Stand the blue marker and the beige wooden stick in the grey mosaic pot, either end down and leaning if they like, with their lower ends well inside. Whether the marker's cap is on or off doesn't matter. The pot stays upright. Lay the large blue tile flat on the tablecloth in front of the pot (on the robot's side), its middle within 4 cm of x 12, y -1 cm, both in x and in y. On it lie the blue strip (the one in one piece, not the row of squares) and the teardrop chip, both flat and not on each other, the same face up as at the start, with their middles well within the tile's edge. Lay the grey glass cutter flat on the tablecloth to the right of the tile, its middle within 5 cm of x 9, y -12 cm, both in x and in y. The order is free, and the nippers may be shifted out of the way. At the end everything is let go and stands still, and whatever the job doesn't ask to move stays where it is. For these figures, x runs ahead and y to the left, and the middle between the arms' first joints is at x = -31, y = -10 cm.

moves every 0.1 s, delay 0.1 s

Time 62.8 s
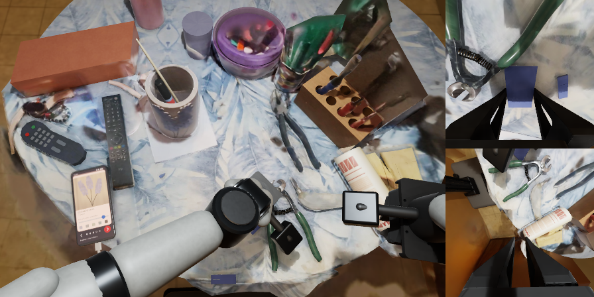C569 R570617263501600501515499599019e616524206 L519658276500600500427499431048e457563227

L499502497500500500494
L498503497500500500494
L498503497500500500504
L498503497
L498503497
L498503497
L498503497
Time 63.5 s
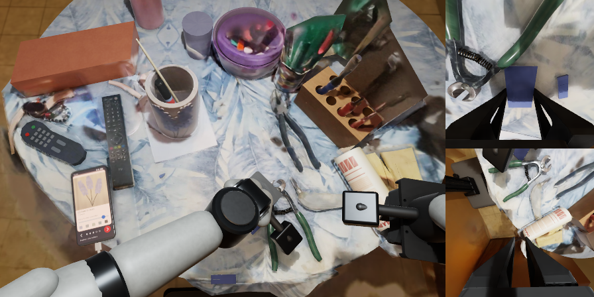C569 R570617263501600501515499599019e616524206 L519658276500600500427500431048e457563227

L499503497
L499502497
L499502497
L499502497
L499502497
L499502497
L499503497
L497501498
L497500498
L494496499
L492491501
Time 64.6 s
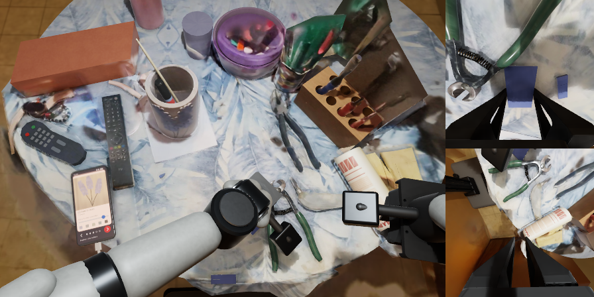C569 R570617263501600501515499599019e616524206 L519658275500600500427500431048e455562227

L489483504
L488476508
L482475513
L474479514500498500500
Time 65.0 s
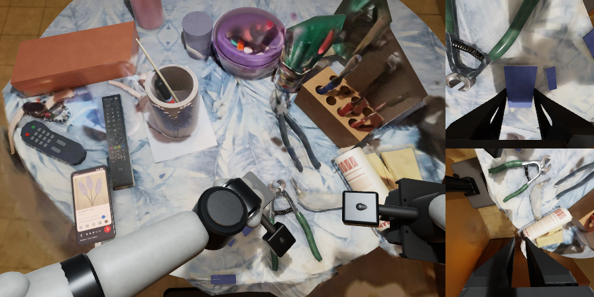C569 R570617263501600501515499599019e616524206 L513653275500600499427499432048e451559226

L466487516
L467491517
L473494514
L482494512
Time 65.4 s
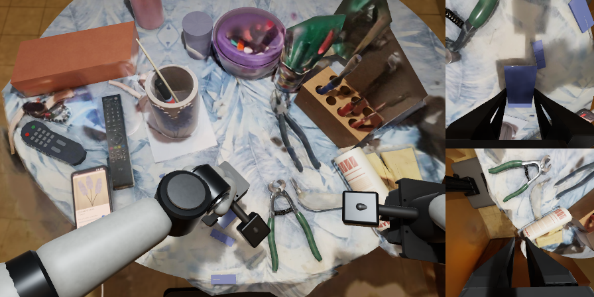C569 R570617263501600501515499599019e616524206 L501651278499600498428498431048e445555225

L486495511501498500500
L489496511
L489496511
L489496509
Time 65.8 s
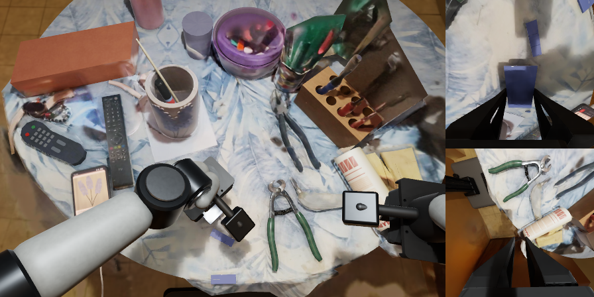C569 R570617263501600501515499599019e616524206 L496651280499600498429498430048e444554224

L492496508
L494496508
L496495508
L497496507
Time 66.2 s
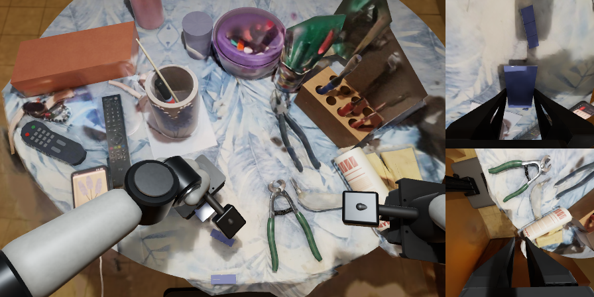C569 R570617263501600501515499599019e616524206 L493652281499600498429498430048e443553224

L497497507
L496498507
L496498507
L497497507
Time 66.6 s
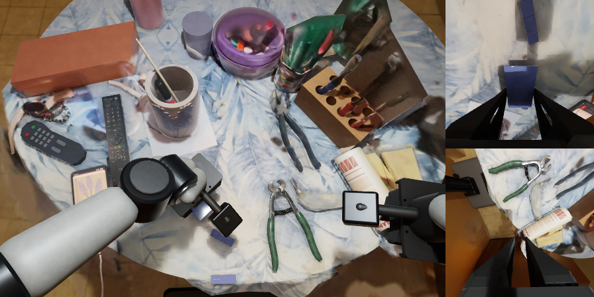C569 R570617263501600501515499599019e616524206 L491652282499600498429498430048e443553224

L499496506
L500496505
L500496505
L500496505
L501496505
L501496505
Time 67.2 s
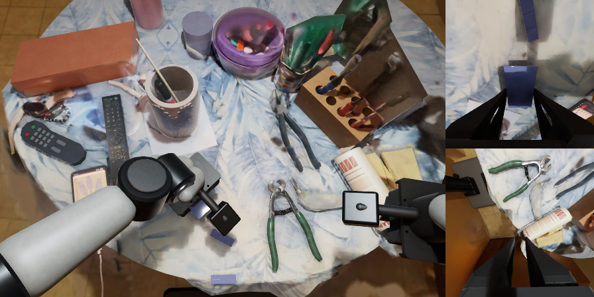C569 R570617263501600501515499599019e616524206 L491652283499600498429498430048e443553224

L500497503
L500497503
L500497503
L501497503
L501497503
L501498502
L501498502
L501498503
L501498502
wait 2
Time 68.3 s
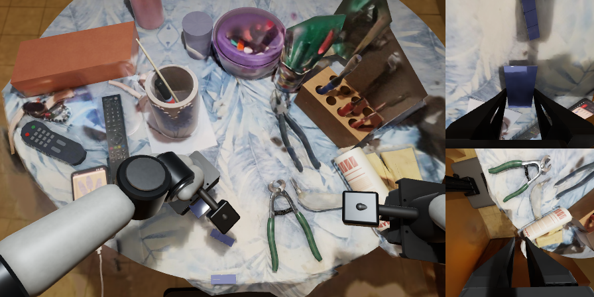C569 R570617263501600501515499599019e616524206 L491652283499600498429498429048e443553224

hold
L501502501
L502504501501499500500
L501507501
L503508500
L502509500
L501505501
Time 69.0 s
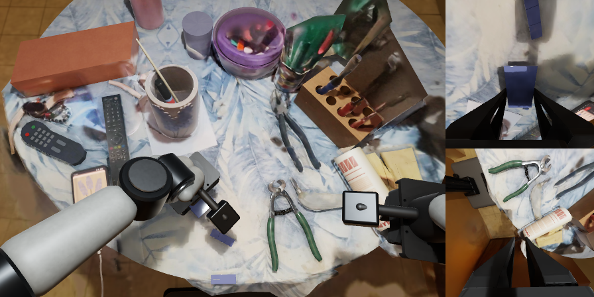C569 R570617263501600501515499599019e616524206 L491655283499600499430499429048e444555224

L502504501
L502505501
L502506500
L501505500
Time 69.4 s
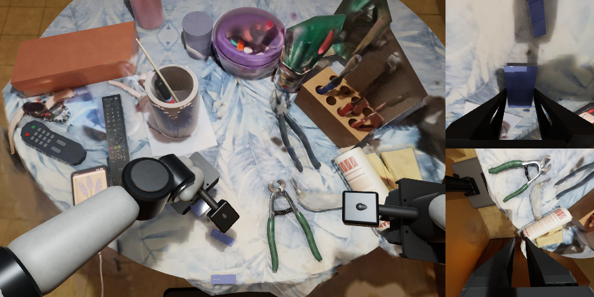C569 R570617263501600501515499599019e616524206 L491656284499600499430499429048e444556224

L501504500
L501503500
L502503500500500499514
L502502500500500499513
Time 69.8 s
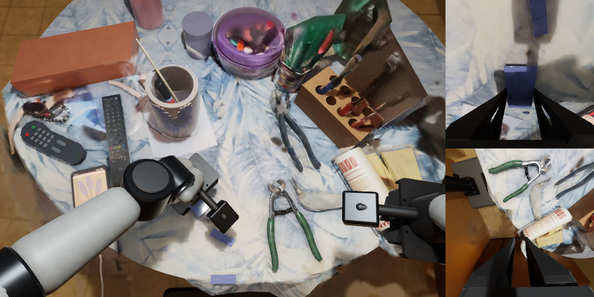C569 R570617263501600501515499599019e616524206 L491657284499600500430499428051e445556224

L501501500500500500509
hold
hold
hold
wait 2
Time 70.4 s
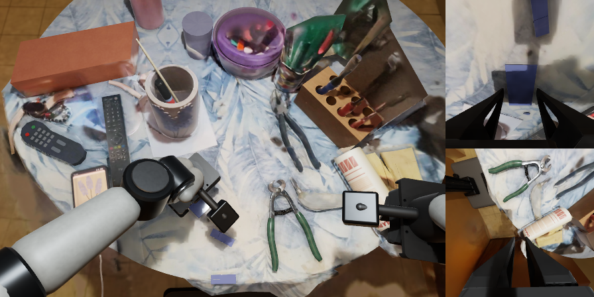C569 R570617263501600501515499599019e616524206 L491657284500600500430500428060e445556224

hold
hold
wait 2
R499505503500499500540 L500496500
R497510506500498500540 L500492500
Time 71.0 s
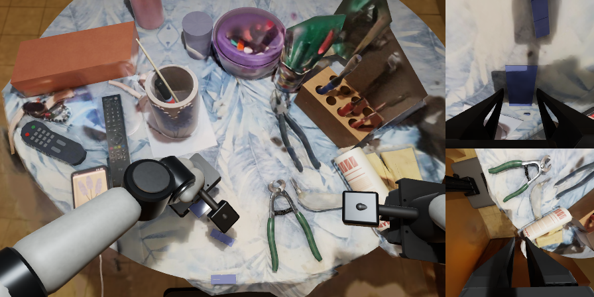C569 R570617263501600501515499599034e615526207 L491657284500600500430500428060e444556224

R494521511499496500525 L498483498
R489530514499495501506 L495475497500499500500
R490524507498496501500 L493481500
R489523508499496501500 L487483497500496501500
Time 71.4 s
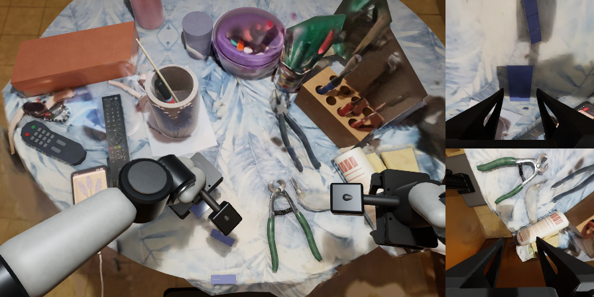C569 R568626268502600501510499599058e613531211 L491651283500600500430500428060e441552222

R491528513499495501500 L484480490500495500500
R490533515499494501500 L481476489500495501500
R488529511498495501500 L474476489501493501500
R488523511499495501500 L473477485500492501500
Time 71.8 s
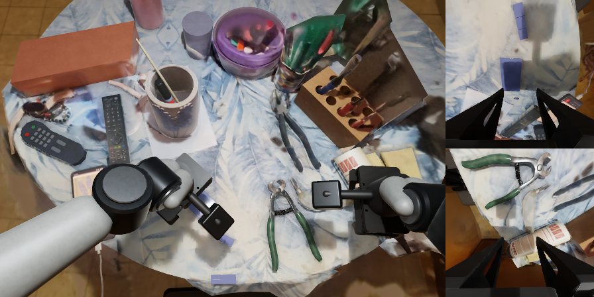C569 R566636274502600501503499600058e609538216 L485643278500600500435500424060e435546219

R489522512500495501500 L470479482500491500500
R493515506 L480485491500494500500
R494510502 L480485491500494501500
R495508503499499501500 L479482486500493500500
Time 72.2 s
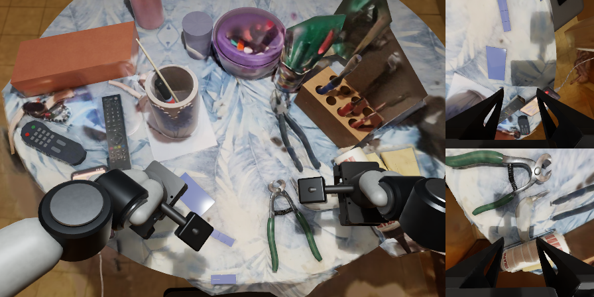C569 R564642277502600501499499600058e606543219 L477637272500600499443499418060e427538212

R494509505 L472478482501491500500
R496507502499499501500 L477485490501493501500
R496504500 L481485489500494501500
R497502499 L480481484500493500500
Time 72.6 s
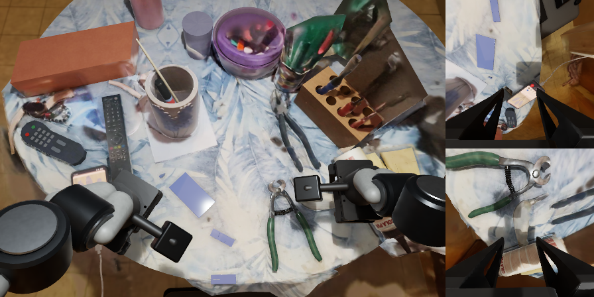C569 R563644279501600501498499600058e604544220 L468630265500600498452499412060e422530204

R498501499 L473478482501491500500
R498501499 L477484490501493501500
R498501499 L481485489500494500500
R498502499 L481481484500493499500
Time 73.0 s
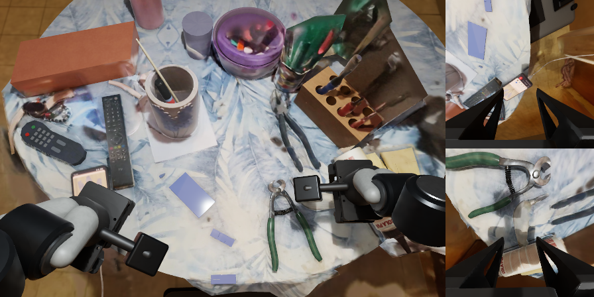C569 R563644279501600501498499600058e604544220 L460625261500600499459499409060e420523197

R498502499 L475479483501491500500
R498501500 L479484489501493501500
L485487491500495500500
L488488490500496499500
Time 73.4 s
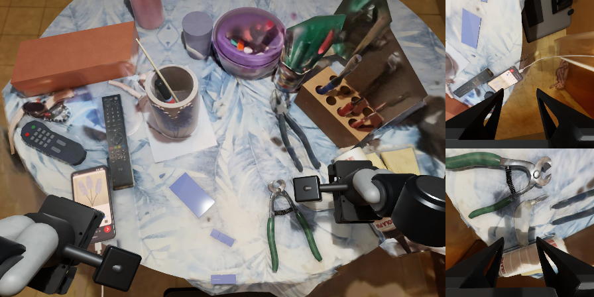C569 R563644279501600501498499600058e604544220 L451618255499600499469499405060e418516189

L488488491501496500500
L491490492501496500500
L495492494
L496493495500498499500
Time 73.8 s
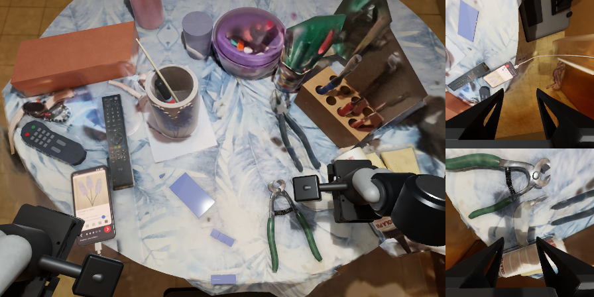C569 R563644279501600501498499600058e604544220 L447615252499600499473499404060e418513185

L496494496
L499495496
L499495496500499499500
L499495496
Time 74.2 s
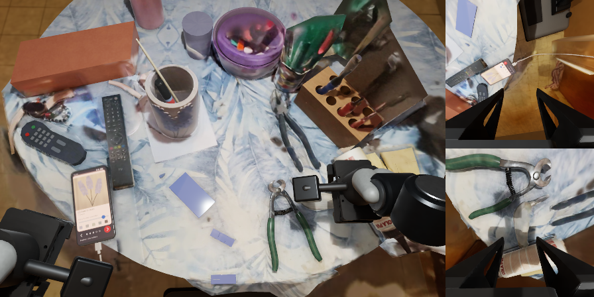C569 R563644279501600501498499600058e604544220 L446614251499600499475499403060e418512183

L499495497500499499500
L499495496500499499500
L501496497
L502497498
